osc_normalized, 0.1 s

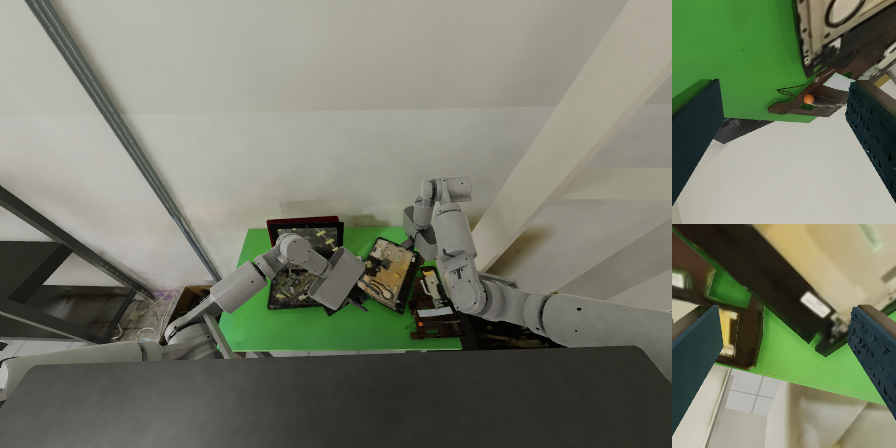R 516 -292 76, 3 -17 -99, 96 27 -2, 57. L 353 -100 86, -18 -70 -69, 66 -60 44, 56. Base. Camera 60 0 772, 66 -1 -75, -3 -100 -1

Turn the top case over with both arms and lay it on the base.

[0.000, 0.000, 0.000, 0.000, 0.000, 0.000, -0.23, 0.000, 0.000, 0.000, 0.000, 0.000, 0.000, -0.20, 0.029, -0.007, 0.000]
